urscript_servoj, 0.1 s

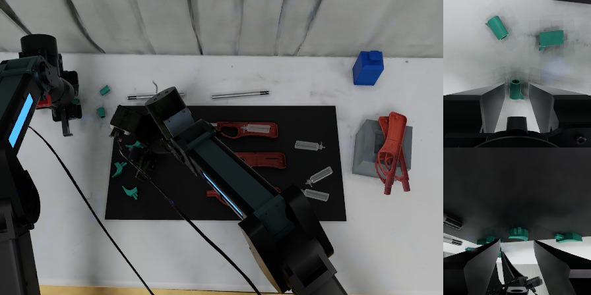R joints 38 161 128 -17 -23 -27, 471 206 23, 21 67 -71, -96 29 -1, 41. L joints 11 156 127 -43 1 -89, 567 359 16, 30 5 -95, -94 -16 -30, 28. Camera 140 -6 853, 36 4 -93, 4 -100 -2
servoj([0.6657, 2.8158, 2.2363, -0.3004, -0.4028, -0.4665]) # right
rq_move(130) # right
servoj([0.1904, 2.7235, 2.2109, -0.7467, 0.0101, -1.5490]) # left
rq_move(171) # left

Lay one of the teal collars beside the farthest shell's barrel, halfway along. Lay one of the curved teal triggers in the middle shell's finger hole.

servoj([0.6661, 2.8342, 2.2453, -0.2998, -0.4034, -0.4662]) # right
rq_move(128) # right
servoj([0.1912, 2.7280, 2.2162, -0.7490, 0.0020, -1.5574]) # left
rq_move(168) # left
